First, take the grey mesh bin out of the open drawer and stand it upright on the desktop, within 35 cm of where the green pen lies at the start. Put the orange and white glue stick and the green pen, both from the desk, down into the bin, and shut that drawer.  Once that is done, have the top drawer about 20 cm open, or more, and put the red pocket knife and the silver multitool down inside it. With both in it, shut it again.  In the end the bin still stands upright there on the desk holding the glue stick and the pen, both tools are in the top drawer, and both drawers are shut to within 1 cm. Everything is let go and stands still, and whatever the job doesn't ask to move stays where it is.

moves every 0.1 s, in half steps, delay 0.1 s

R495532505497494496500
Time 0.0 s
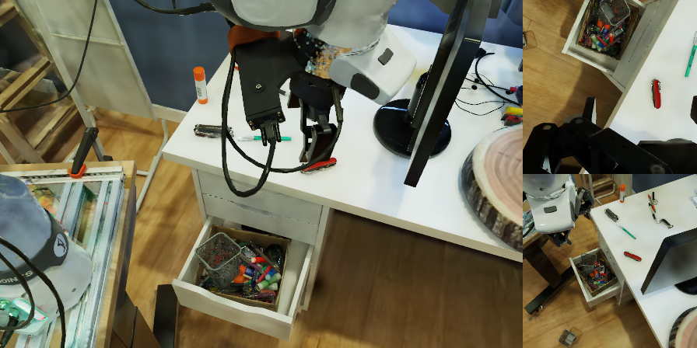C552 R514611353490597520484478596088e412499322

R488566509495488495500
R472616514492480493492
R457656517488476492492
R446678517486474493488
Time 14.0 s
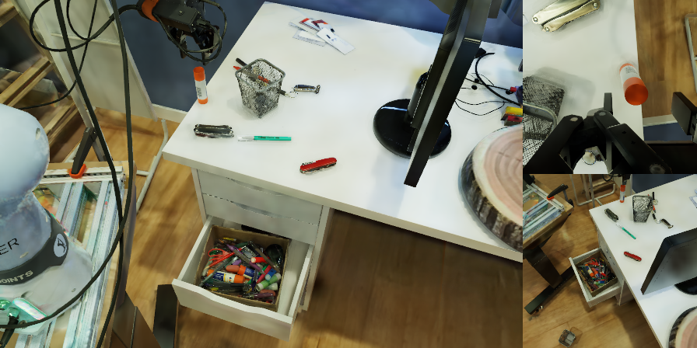C552 R460657459501600499411501545059e424519373

R502574520
R500566520
R502542518
R501524514
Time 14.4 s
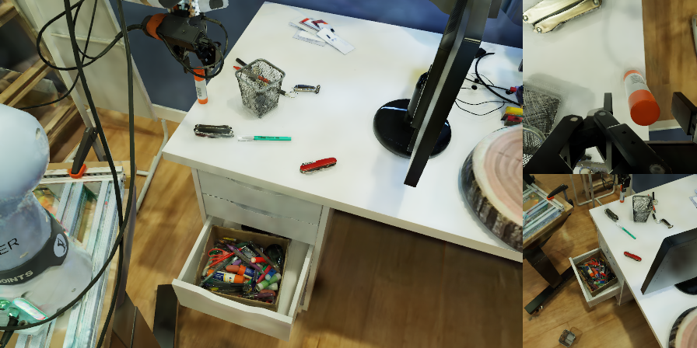C552 R460667459502600498410503544059e425523378

R501508514503500505460
R500502512503500505460
R499500513503500505460
R499500513503500505460
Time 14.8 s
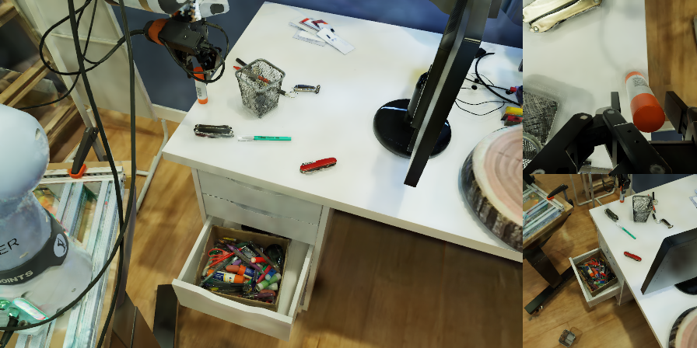C552 R460668459502600498410503544033e425525379

R499502513503500505463
R499502513503500505472
R501470504499500504474
R503440495496500503474
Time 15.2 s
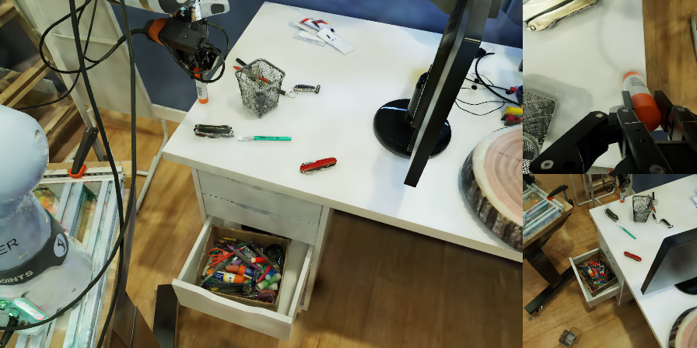C552 R460668460501600499410501544027e426524378

R502384491496508501474
R503334487496516501490
R533306481496526499490
R562296473495534497490
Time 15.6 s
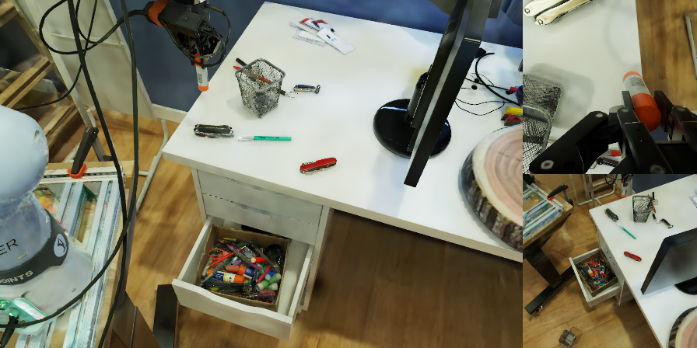C552 R462652462500600500413500549027e426519373

R605346464496538499490
R637400461496540503490
R657460461496536503490
R663500468497532505490
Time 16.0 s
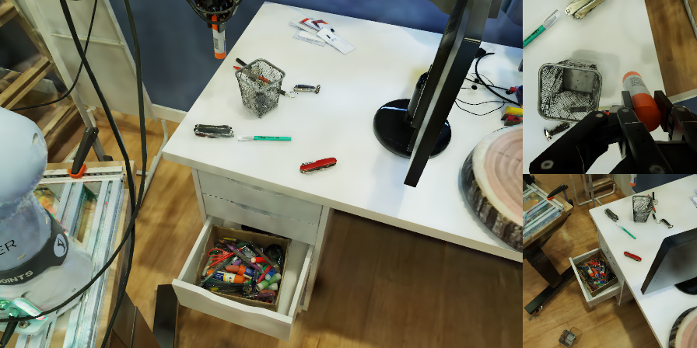C552 R481631458500600501423499564027e428514365

R633514482496522501490
R605516496496516499490
R557512507496508499490
R520504510
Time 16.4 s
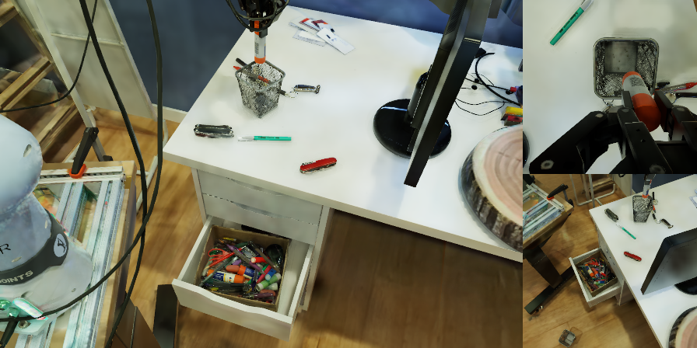C552 R501633455501600501431500572027e434517366

R500498508
R493496504
R492494502
R492494500
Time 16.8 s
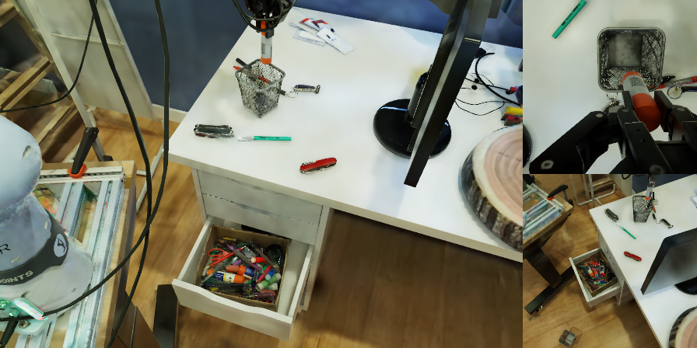C552 R501633456500600501431500572027e435518368

R494496499
hold
hold
hold
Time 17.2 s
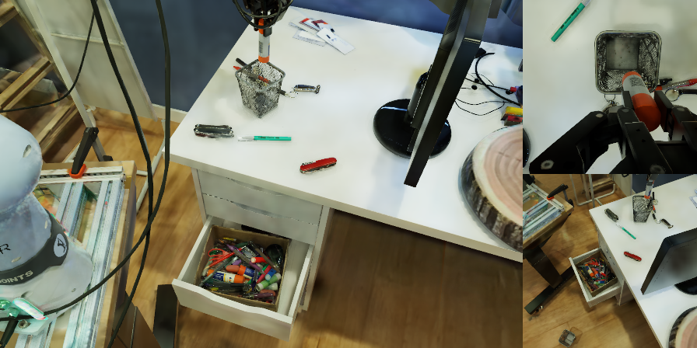C552 R500633456500600500431500572027e435518368

hold
hold
hold
hold
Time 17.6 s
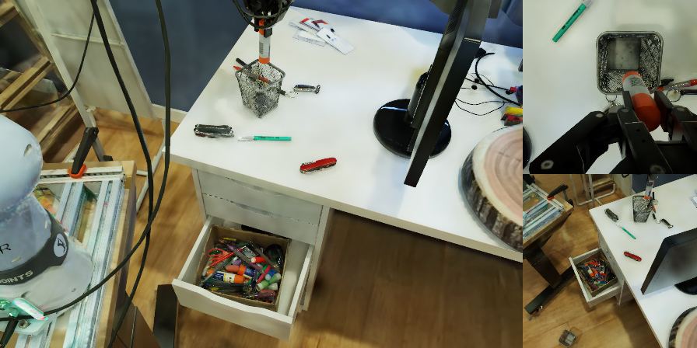C552 R501633456500600499431500572027e435519369

hold
R498524502
R499550504
R499586504
R501612506
R501630506
R501634504
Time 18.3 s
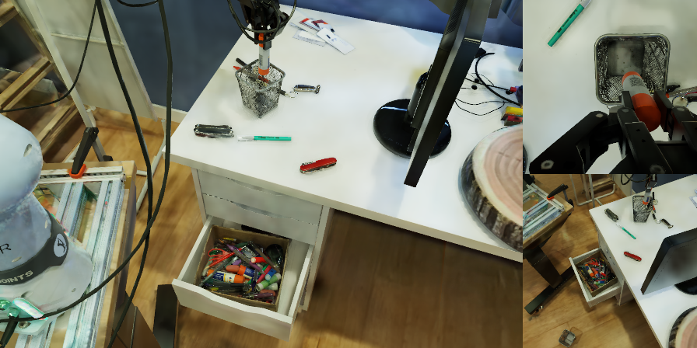C552 R500646456499600498432501573027e437524374

R500618502506498499490
R502600502506498499490
R504572501506498501490
R502550502506496501490
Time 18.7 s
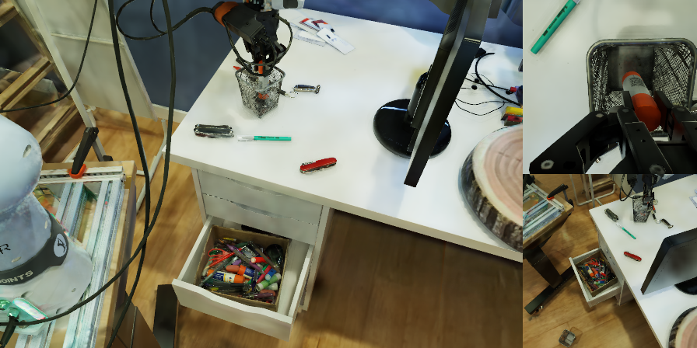C552 R500664455500600497432502574027e439531379

R505526503506496501490
R505510503504496501490
R503502504504496501516
R503500505506496501516
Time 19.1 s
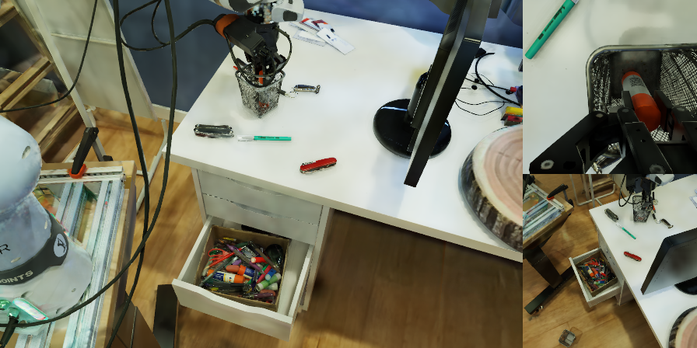C552 R500667455500600497433502574027e440533381

R501500504504496501516
R501500504504496501509
R501500504504496501500
R500500502504496501500
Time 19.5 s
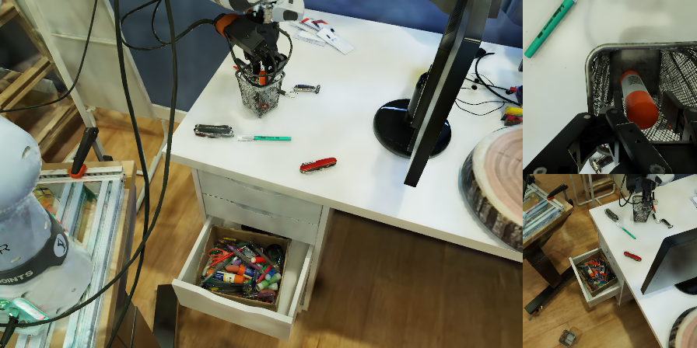C552 R501667456500600498432501573043e441533381

hold
hold
hold
R495500497
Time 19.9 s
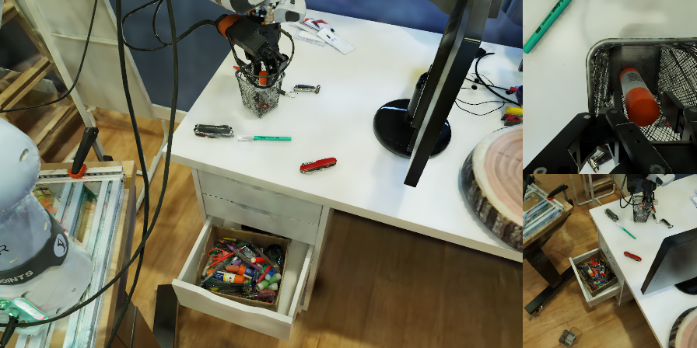C552 R501667456500600499431500573043e442533380

R495500497
R497500496
R499500496
R499498496
R499498496
R499498496
R499498496
R500496498
R500496498
R500496498
R500466492498500498500
R501436485496498499500
R498394482494516509500
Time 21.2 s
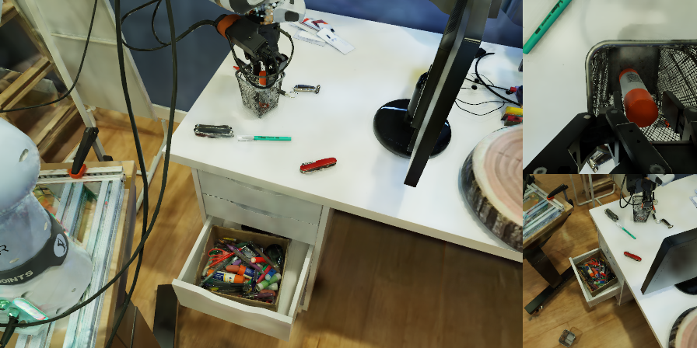C552 R501665456500600500431500573043e441531379

R495364477492534520500
R515404436488556531500
R536456398485570538500
R558530367482576541500
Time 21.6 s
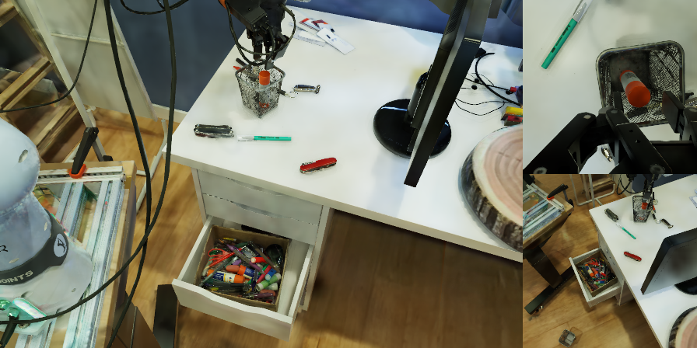C552 R502649449487599498448495585043e442526373

R568584357480578543500
R556622378480576541500
R544642405480574541500
R533630450482556530494
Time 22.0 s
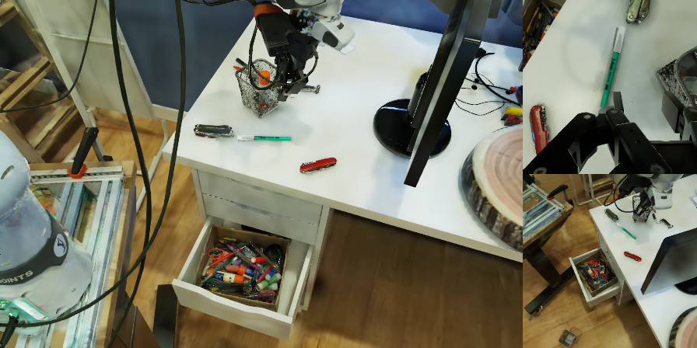C552 R511661426466594500486495599043e452529369

R528610486486538521494
R519570512490520512500
R512536526493512508500
R508514527495506505500
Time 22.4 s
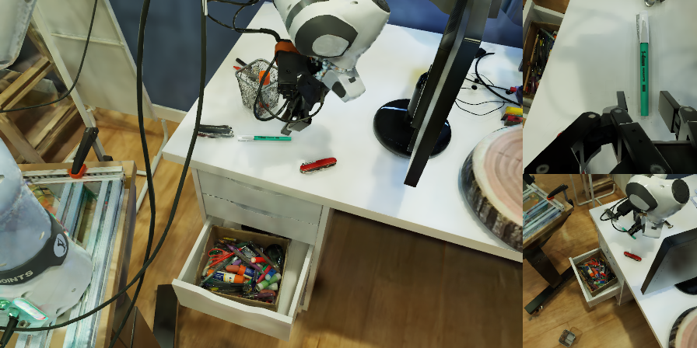C552 R513674421459591502501498600037e460538371

R506504521495504503500
R505502515495504503500
R504506511495504503500
R506508509
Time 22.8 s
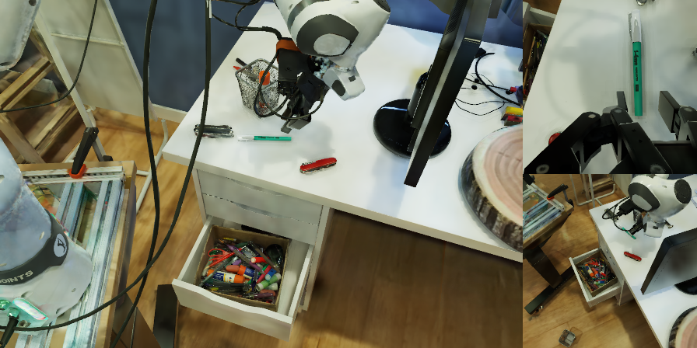C552 R513674423458591502503499600037e460539372

R505510505
R505508503
R504504499
hold
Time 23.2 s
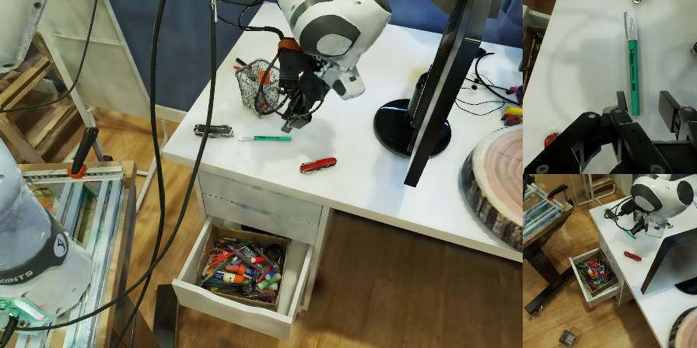C552 R514675424457590501504501600037e461541373

R502496498
R499496496
R499496496
R499496496
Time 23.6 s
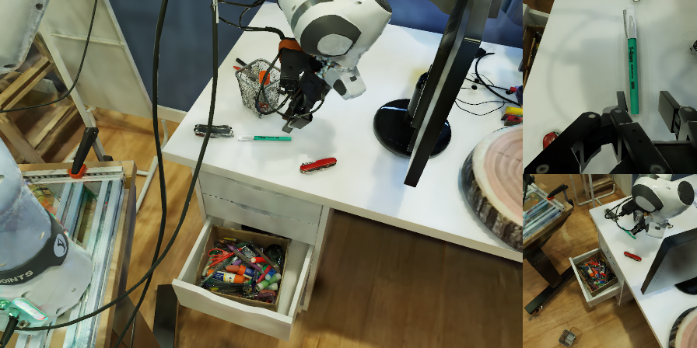C552 R514675424458591501503501600037e461542373

R497496496
R497496496
R497496496
R498496498
R492516502502498500500
R485538505
R483552506
R483564506
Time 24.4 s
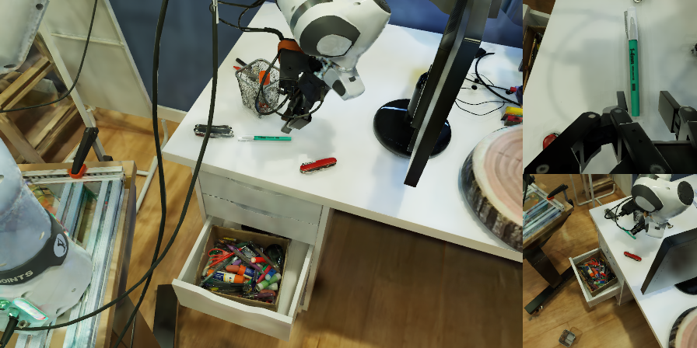C552 R513677424457590500503501600037e461543373

R491564504
R495558503
R501546504
R503536505506500499500
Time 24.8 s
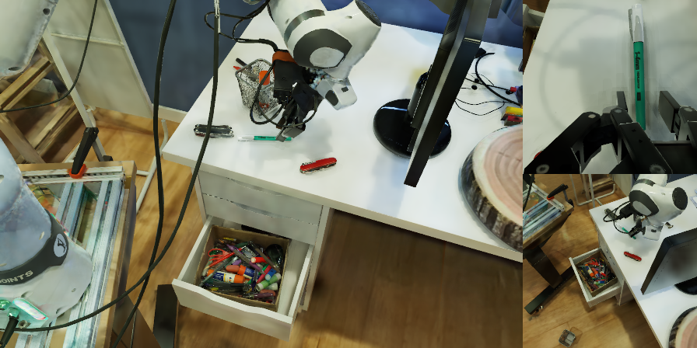C552 R510684424457590499502503600037e462546375

R506528507508500498500
R508526509508500498500
R508522509505500497464
R506522507504500497464
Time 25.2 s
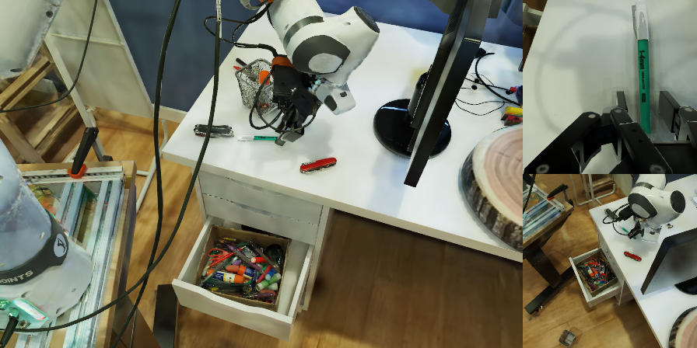C552 R510686423457590499503502600034e463547375

R506520507505498497467
R506520507505498497476
R506520509505498497485
R506520509505500497492
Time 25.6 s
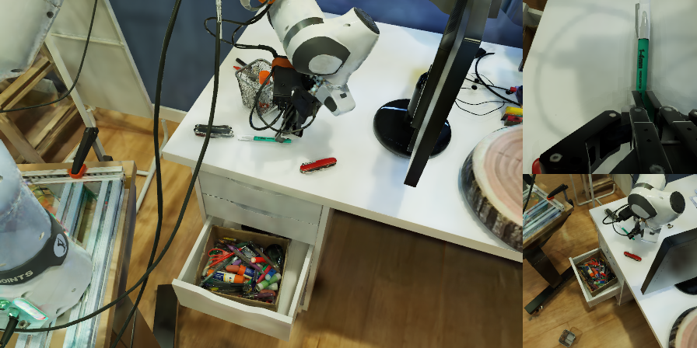C552 R510686423457590499502503600009e463547375

R503492504504496499492
R499464496502494500492
R508426500516476490492
R515388505529458482492
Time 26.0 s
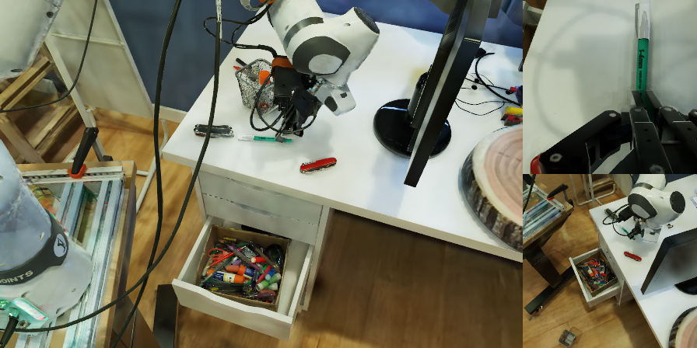C552 R511684424457590500499500600009e462544374

R508362500540440477492
R494350493546430476492
R479354488550426477492
R474360485553426479492
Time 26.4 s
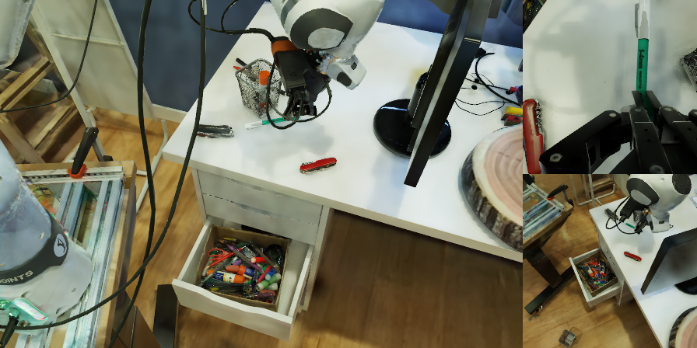C552 R515666428467594509466480592009e458533367

R472370485553428479492
R471376490555430478492
R469386498555428478492
R468394503554426476492
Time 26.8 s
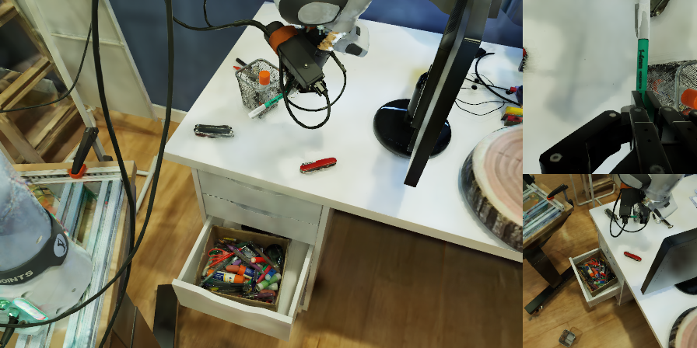C552 R514648428471593523433463565009e453520357

R461404508554424476492
R454414516554424476492
R448424523555424478492
R441432531555424480492
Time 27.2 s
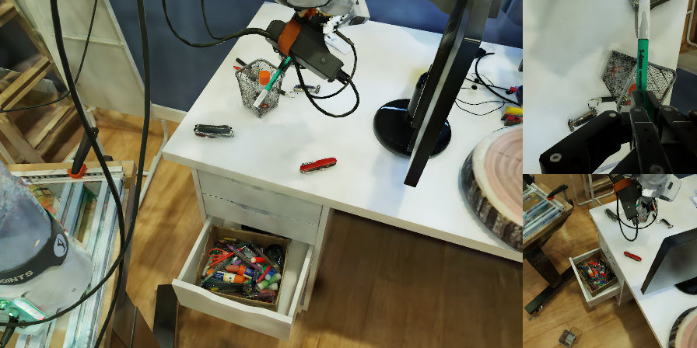C552 R510636432470588537411460523009e449514350

R441442539555422478492
R442448547555424478492
R440460555557424478492
R440468564557424478492
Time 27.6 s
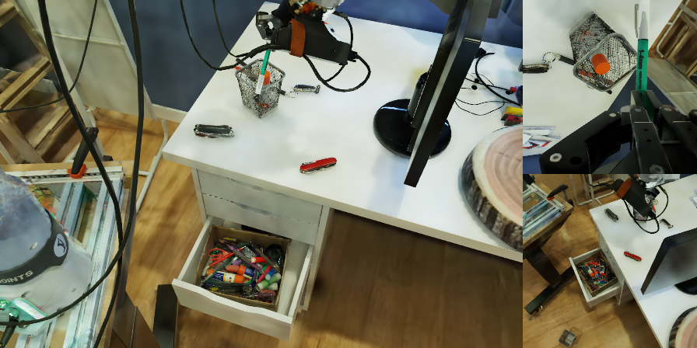C552 R502629440463580546407471476009e447512347

R441478571555426478492
R447488577553430479492
R465498567541444483492
R484506552532458485492
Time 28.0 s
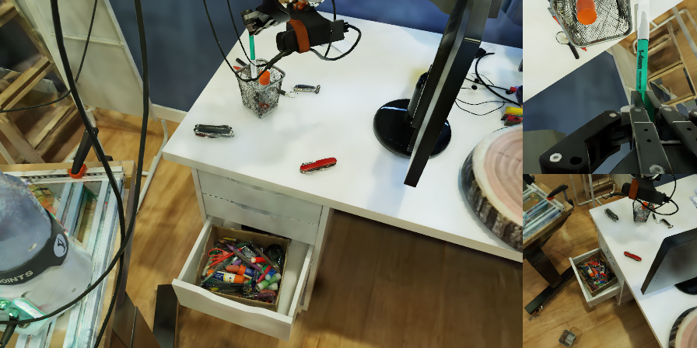C552 R493627450455574550420492440009e448513348

R498506531521474492492
R506500519514486497492
R508496511508494500492
R506492507507496503492
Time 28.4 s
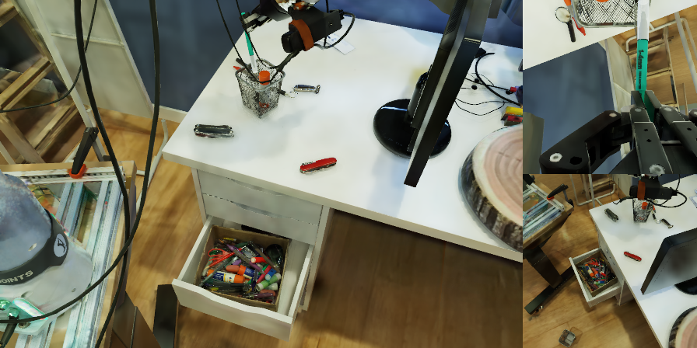C552 R492628453453573550427500432009e451515350

R504492507505498503492
R501492506505498503492
R501494506
R501498504
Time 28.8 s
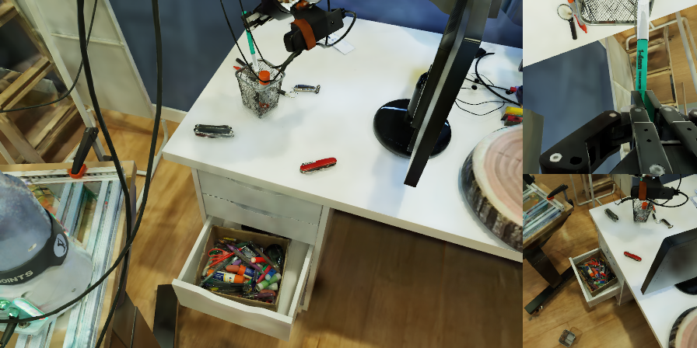C552 R492627453452571551427500431009e451516350

hold
hold
hold
hold
